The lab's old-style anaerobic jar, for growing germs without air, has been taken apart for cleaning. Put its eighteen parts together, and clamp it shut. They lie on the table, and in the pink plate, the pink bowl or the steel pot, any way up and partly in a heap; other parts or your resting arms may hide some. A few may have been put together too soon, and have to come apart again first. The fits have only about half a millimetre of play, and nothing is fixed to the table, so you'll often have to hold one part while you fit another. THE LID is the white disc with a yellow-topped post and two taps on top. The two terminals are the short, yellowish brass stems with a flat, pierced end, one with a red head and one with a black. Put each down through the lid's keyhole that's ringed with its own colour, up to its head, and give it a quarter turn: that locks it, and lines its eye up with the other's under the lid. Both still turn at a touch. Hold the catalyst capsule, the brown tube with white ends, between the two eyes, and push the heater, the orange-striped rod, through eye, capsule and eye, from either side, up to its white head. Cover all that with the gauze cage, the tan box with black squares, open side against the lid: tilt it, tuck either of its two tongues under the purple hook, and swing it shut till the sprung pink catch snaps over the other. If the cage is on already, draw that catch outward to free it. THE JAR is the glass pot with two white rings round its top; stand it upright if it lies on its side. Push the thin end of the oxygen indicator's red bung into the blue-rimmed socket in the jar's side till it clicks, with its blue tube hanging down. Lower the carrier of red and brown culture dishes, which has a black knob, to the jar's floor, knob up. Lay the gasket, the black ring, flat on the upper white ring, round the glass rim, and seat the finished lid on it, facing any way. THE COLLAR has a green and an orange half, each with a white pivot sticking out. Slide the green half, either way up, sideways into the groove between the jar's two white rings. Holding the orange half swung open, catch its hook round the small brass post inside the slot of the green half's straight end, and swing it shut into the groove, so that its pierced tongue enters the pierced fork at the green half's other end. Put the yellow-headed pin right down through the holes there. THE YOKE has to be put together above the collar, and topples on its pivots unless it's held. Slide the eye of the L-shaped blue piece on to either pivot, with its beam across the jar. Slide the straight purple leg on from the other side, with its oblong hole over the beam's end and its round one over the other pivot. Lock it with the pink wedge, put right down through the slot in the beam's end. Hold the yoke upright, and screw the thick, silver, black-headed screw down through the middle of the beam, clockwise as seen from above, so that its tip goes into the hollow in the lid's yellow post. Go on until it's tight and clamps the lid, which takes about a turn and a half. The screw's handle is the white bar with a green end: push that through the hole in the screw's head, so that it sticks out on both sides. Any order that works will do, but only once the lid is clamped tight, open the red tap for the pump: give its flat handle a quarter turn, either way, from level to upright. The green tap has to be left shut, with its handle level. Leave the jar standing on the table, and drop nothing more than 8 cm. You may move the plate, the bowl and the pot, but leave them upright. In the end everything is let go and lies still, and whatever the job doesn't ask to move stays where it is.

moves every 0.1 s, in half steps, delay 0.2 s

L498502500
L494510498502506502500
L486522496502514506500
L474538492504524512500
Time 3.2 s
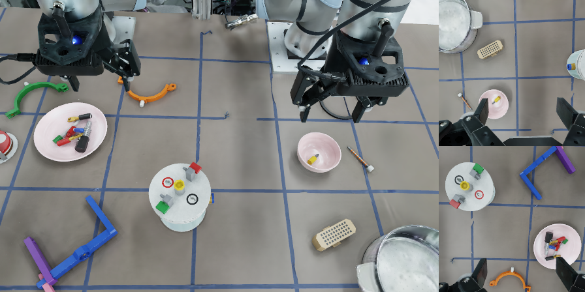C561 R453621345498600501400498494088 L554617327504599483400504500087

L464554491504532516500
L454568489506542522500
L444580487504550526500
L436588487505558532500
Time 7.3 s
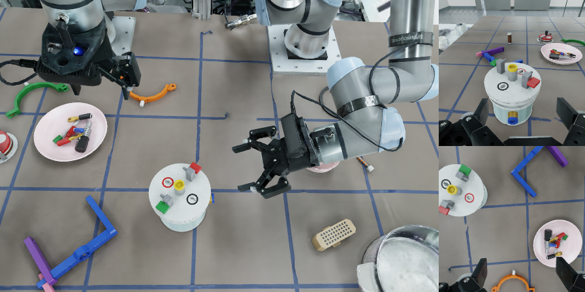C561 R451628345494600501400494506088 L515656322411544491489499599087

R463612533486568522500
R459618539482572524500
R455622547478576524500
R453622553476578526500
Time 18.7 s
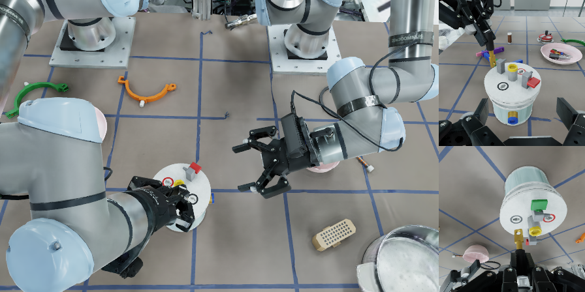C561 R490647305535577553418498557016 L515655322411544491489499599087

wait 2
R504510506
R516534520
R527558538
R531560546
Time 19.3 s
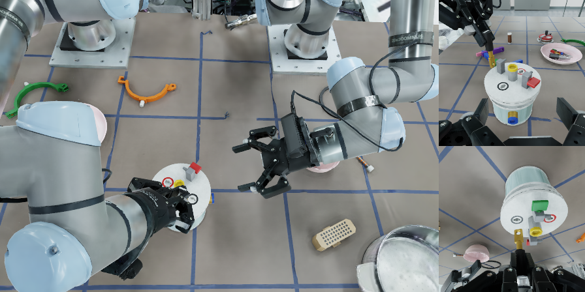C561 R490648305536577553418498557016 L515655322411544491489499599087

R527548540
R518532530
R510516518
R506506512
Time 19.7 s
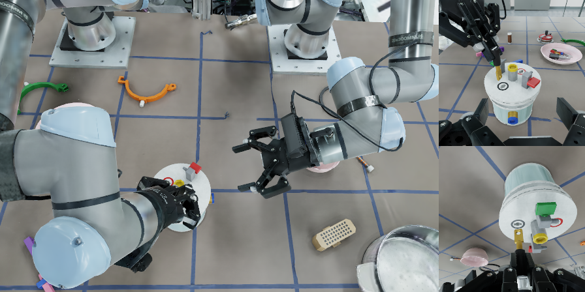C561 R493654309536577553418498558016 L515655322411544491489499599087

R504502506
R504498504
R504498504
R502498502
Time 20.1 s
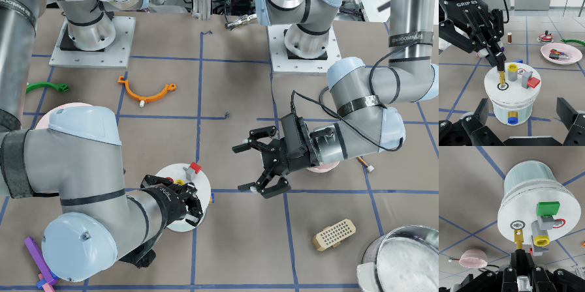C561 R494656310536577553418498558016 L515655322411544491489499599087

hold
hold
hold
hold
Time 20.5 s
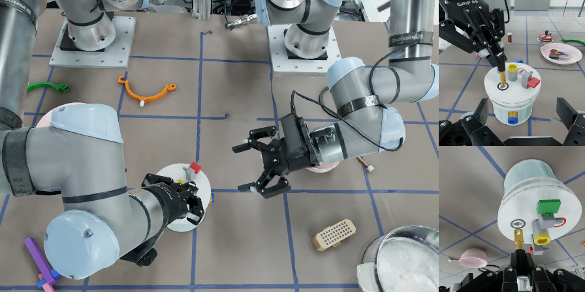C561 R494656311536577553418498557016 L515655322411544491489499599087

R498502498
R498506498498500500490
R498510498
R498514498496502502490
R498512500
R498512500
R498510500
R500510500
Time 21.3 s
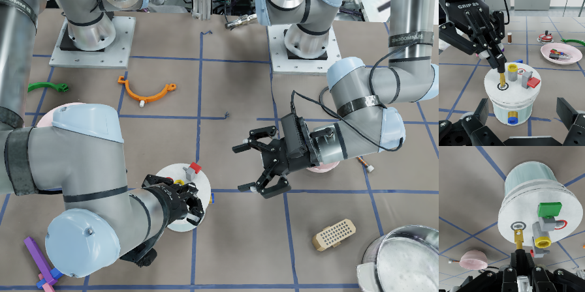C561 R494657311536578552418499558016 L515655322411544491489499599087

R500510500
R500508500
R500508500
R500508502
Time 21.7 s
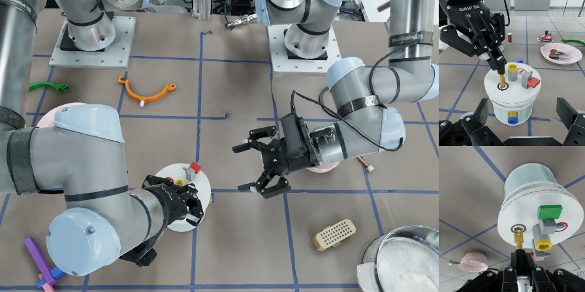C561 R494658310535578551419499558016 L515655322411544491489499599087

R500510502
R500508502
R500510502
R500512502
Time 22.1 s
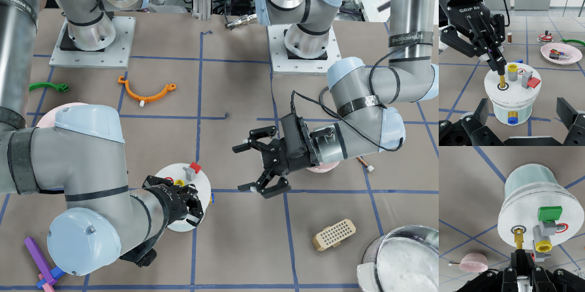C561 R494659310535578551419499558016 L515655322411544491489499599087

R500514502
R500516500
R498516500
R498518500
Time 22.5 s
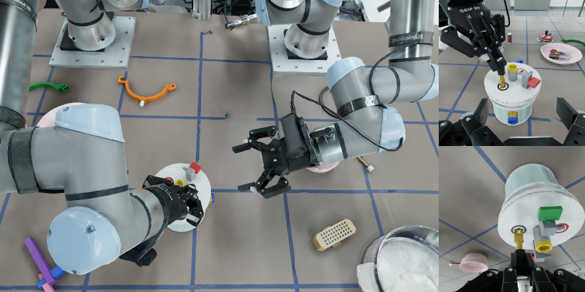C561 R494659310536578551419499558016 L515655322411544491489499599087

R498518502
R498520502
R498518502
R498516500
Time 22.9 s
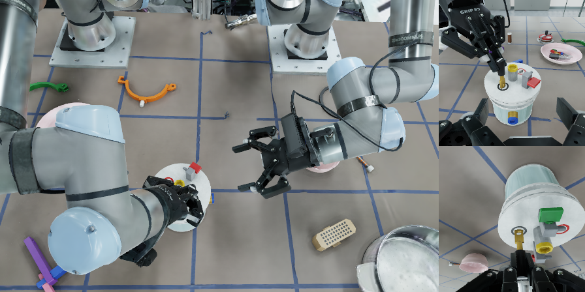C561 R494659310536578551419499558015 L515655322411544491489499599087

R500508500
R500506500
R500506500
R500506500
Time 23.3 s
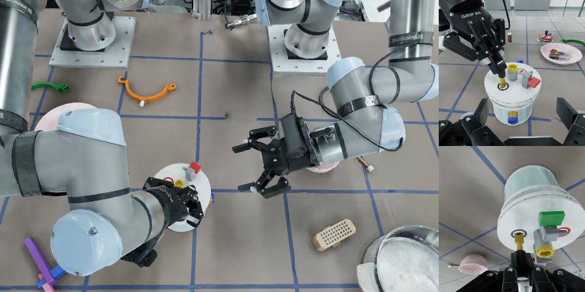C561 R494661311535578551419499558015 L515655322411544491489499599087

R500504500
hold
hold
hold
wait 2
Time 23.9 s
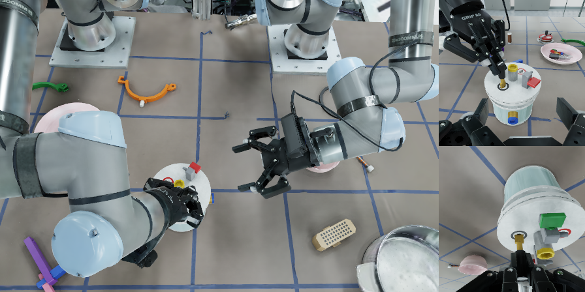C561 R494662311535578551419498558015 L515655322411544491489499599087

hold
R500504500
R500510500
R500514500
R500518500
R500520500
R500520500
R500518502
R500516502
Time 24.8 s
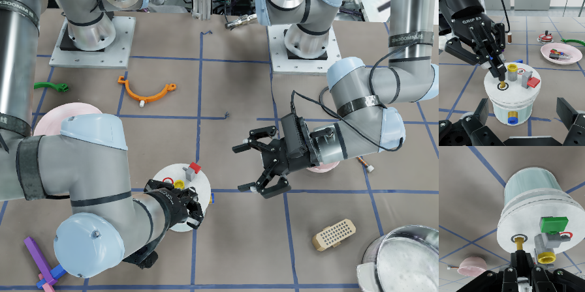C561 R494663310535578551419498558015 L515655322411544491489499599087

R500514502
R500514502
R500512500
R500512500
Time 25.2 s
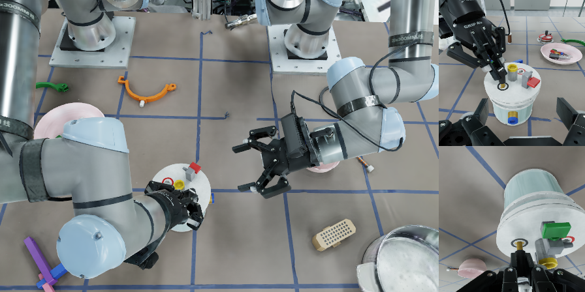C561 R494665311535578551419498558015 L515655322411544491489499599087

R500510500
R500510500
R500510500
R500510500
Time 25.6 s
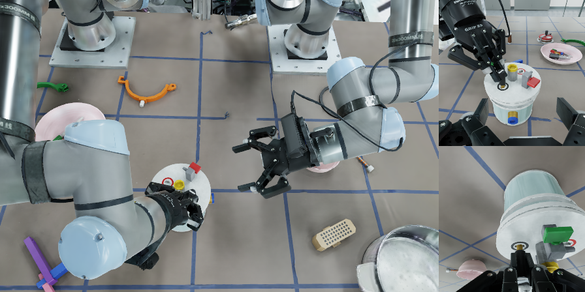C561 R494667311535578551419498558015 L515655322411544491489499599087

R500510502
R500510502
R500510502
R500508500
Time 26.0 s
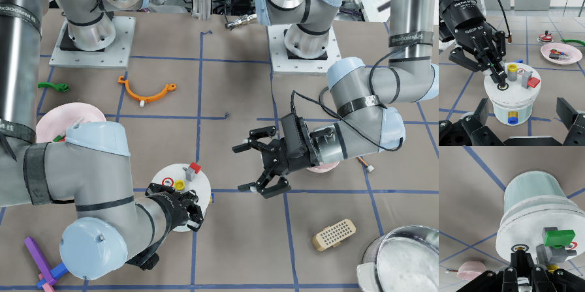C561 R494668311535578551419498558015 L515655322411544491489499599087

R500508500
R500508500
R500506500
R500504500
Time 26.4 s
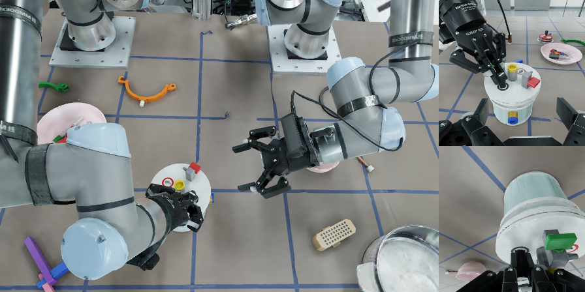C561 R494668311535578551419498558015 L515655322411544491489499599087

R500504500
R500504500
R500504500
R500504500
R500504500
R500504500
R500504502
R498504502
R498504502
R498504502
R498504500
R498504500
R498504500
R498504500502500500514
R498504500502500500509
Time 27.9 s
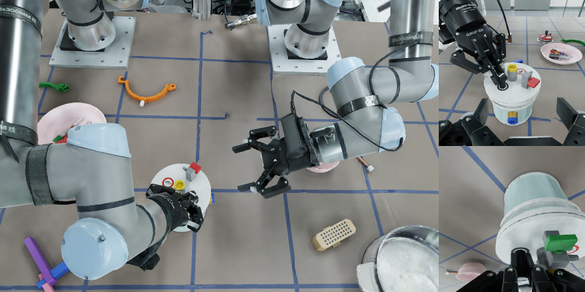C561 R494669311535578551419499558015 L515655322411544491489499599087

R498504500502500500509
R498504500500500500509
R498504502500500500508
hold
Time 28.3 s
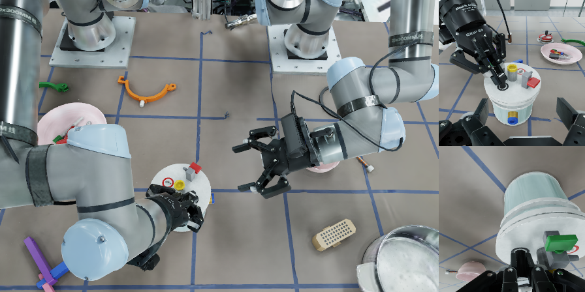C561 R494669311535578552419498558021 L515655322411544491489499599087

R500498500492500504500
R500498502484500510500
R500496502472498518500
R502494502464498525500
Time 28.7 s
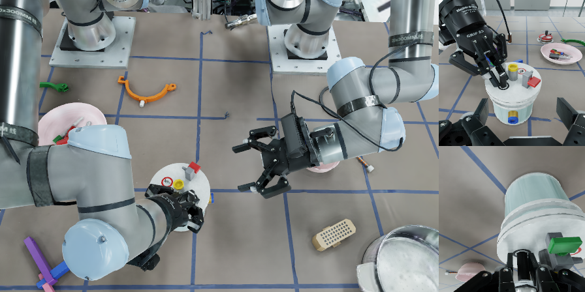C561 R494669311535579551419499558023 L515655322411544491489499599087

R504492502456496529500
R504490502453496533500
R504490502451496533500
R502488502449498535500
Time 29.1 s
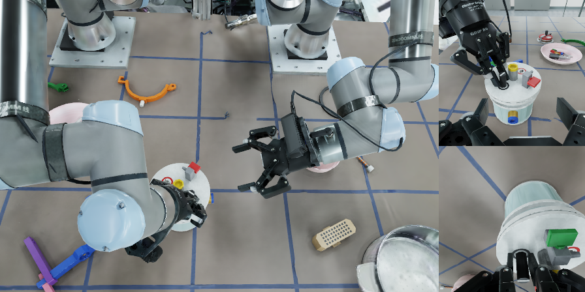C561 R494669311527587540418499557023 L515655322411544491489499599087

R502488500449498533500
R502486500449498533500
R502488500452498531500
R504488500456498527500
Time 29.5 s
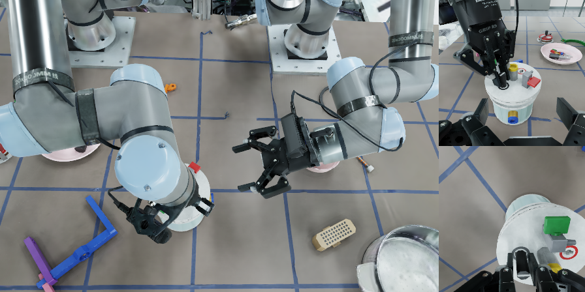C561 R494669311513597521417499556023 L515655322411544491489499599087

R504490502468498521500
R502492502480498512500
R502494502488500506477
R502494500494500502477
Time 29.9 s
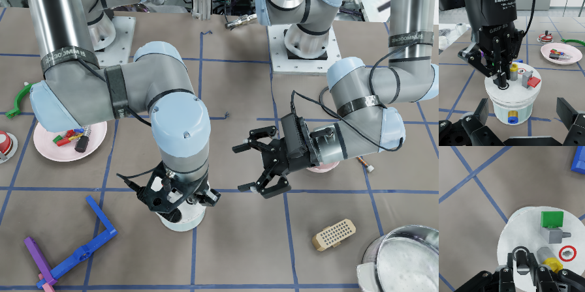C561 R494668311502600504417499556023 L515655322411544491489499599087

R502496500498500502477
R502496500
R502498500500500500484
R502498500500500500485
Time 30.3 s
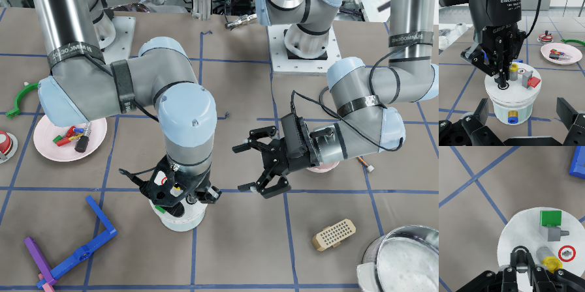C561 R494667311499600501417499555016 L515655322411544491489499599087

R502498500500478500485
R502498500500458500490
R500498500500424500490
R500500500500398500490
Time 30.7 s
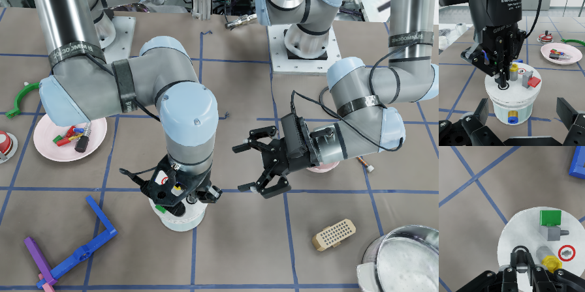C561 R494667311499600500416499554016 L515655322411544491489499599087

R500500498500378500490
R498500498500368498490
R498500498502362498490
R498500500502358498490
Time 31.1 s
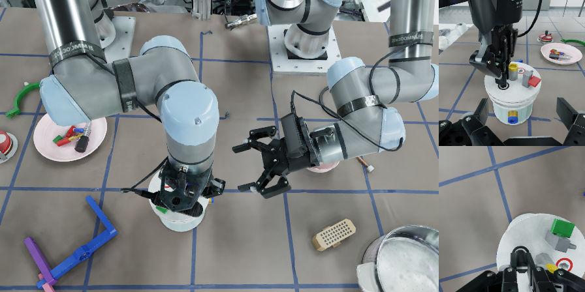C561 R495667311499600500402499519016 L515655322411544491489499599087

R498500500502358500490
R498500500502358500490
R498500498500370500490
R498500498500382500490
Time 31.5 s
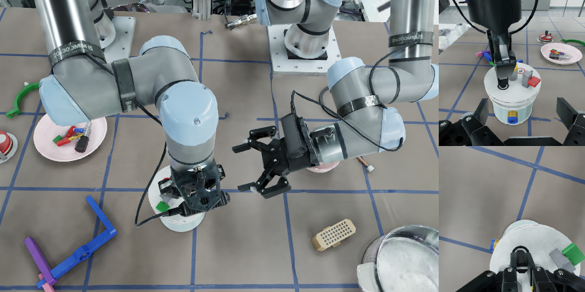C561 R495667312499600501408500461016 L515655322411544491489499599087

R498500498500416500490
R498500498500446500490
R498500498500470500490
R498500498500486500490
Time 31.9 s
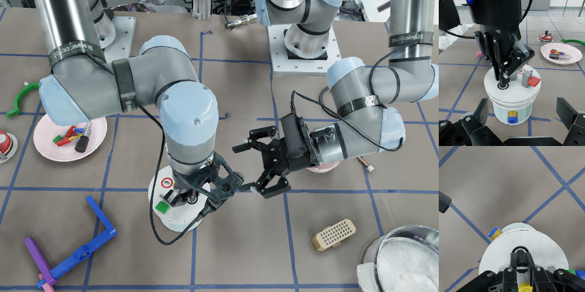C561 R495667311499600500437500423016 L515655322411544491489499599087

R498500498500492500490
hold
hold
hold
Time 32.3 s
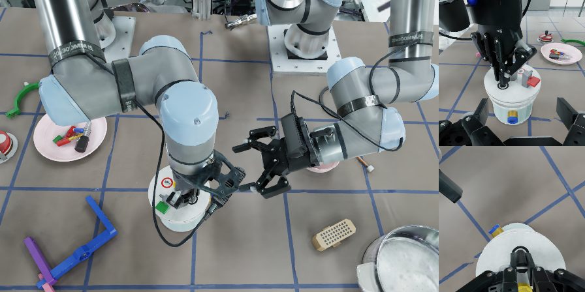C561 R495667311499600500444500417016 L515655322411544491489499599087

hold
R500500498500502500514
R500500500500502500508
R500502500500502500508
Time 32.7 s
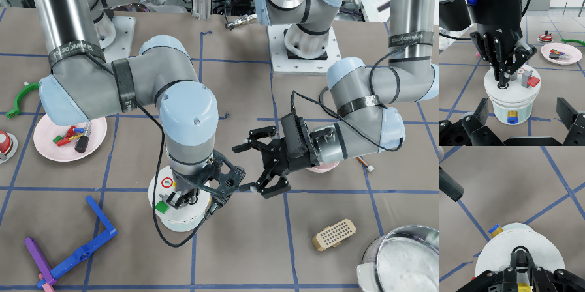C561 R494667311499600500445500416016 L515655322411544491489499599087

R500502500500502500508
R500502500500502500508
hold
R500490500
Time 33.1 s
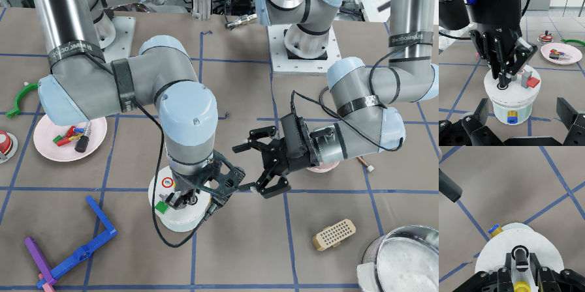C561 R494667311499600500445500417025 L515655322411544491489499599087

R500478502
R500476502
R500466502
R502458500
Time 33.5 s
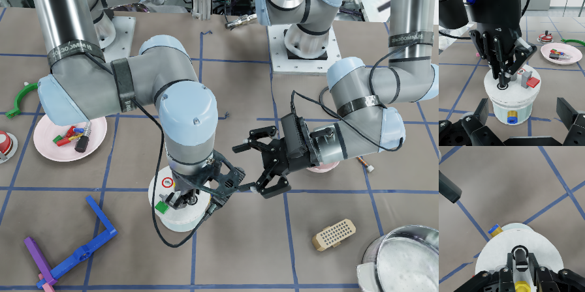C561 R494666311499600500444500417024 L515655322411544491489499599087

R502462500
R502470500
R502480500
R500488502
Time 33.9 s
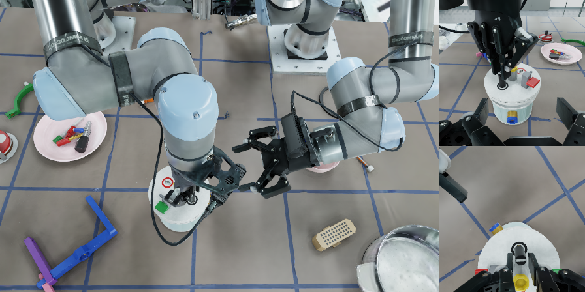C561 R494663311499600500444500417024 L515655322411544491489499599087

R500492502
R500494502
R502496502
hold
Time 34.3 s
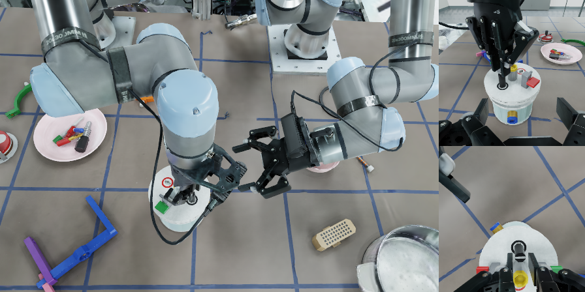C561 R494661311499600500444500417024 L515655322411544491489499599087

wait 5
R490498500502498500500
R468490503508492498500
R432474511514484498500
R392454520522476494500
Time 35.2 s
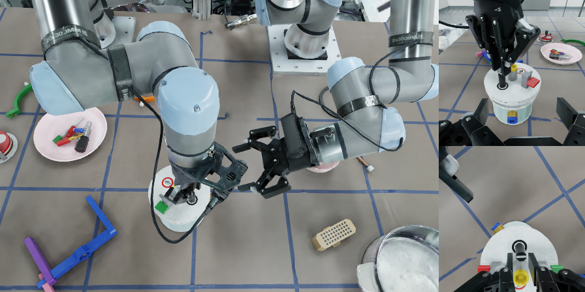C561 R494660311499600500445500417024 L515655322411544491489499599087

R358436532530466490500
R331418549536460483500
R315404563540456477500
R311392577542454471500
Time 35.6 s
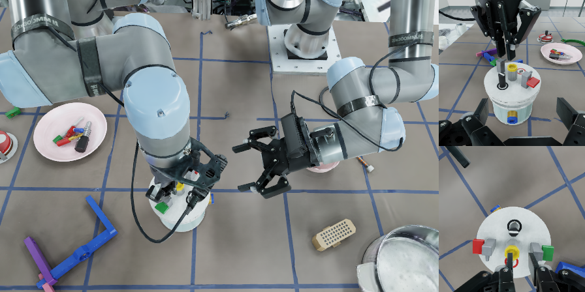C561 R484656314501600509453508412024 L515655322411544491489499599087

R317384589539456465500
R333384595535460461500
R357390592529466462500
R385406582523472464500
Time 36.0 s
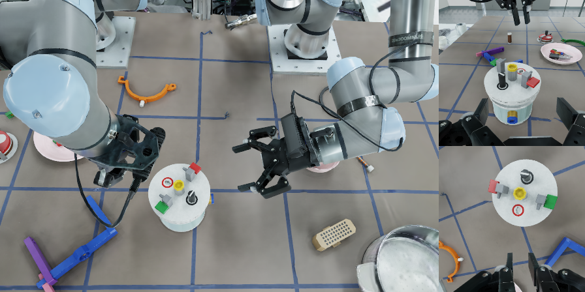C561 R461644322508596526472527408024 L515655322411544491489499599087

R417428563516480472500
R447452543510486480500
R470472524506492488500
R484484512504496494500
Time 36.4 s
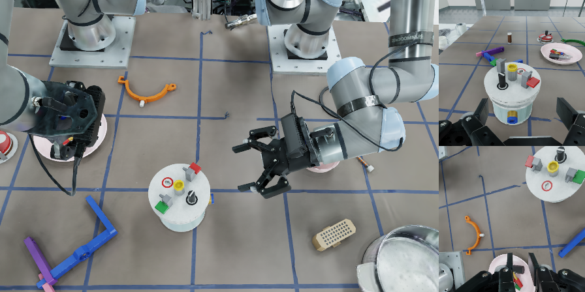C561 R447633332517591538488540409024 L515655322411544491489499599087

R492492506
R496496502
R496498500
hold
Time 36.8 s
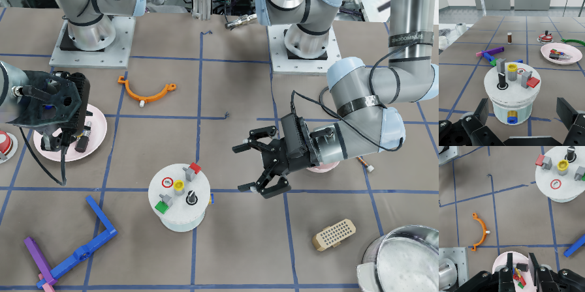C561 R444630334520590540492542410024 L515655322411544491489499599087

hold
R494508498
R478526498502498494500
R454552497504494488500
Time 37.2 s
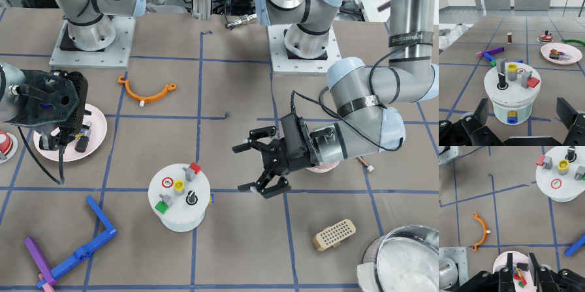C561 R444630334520589540492542410024 L515655322411544491489499599087

R424586497506490480500
R396618502508486472500
R372644510509484462500
R354664524507482454500
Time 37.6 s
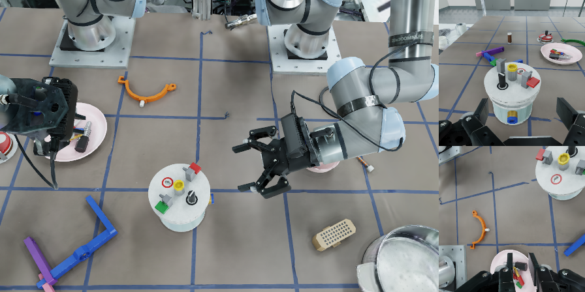C561 R439634333523588542496544410024 L515655322411544491489499599087

R343678541505482446500
R341684557501482442500
R345682572497484438500
R357674586493486438500
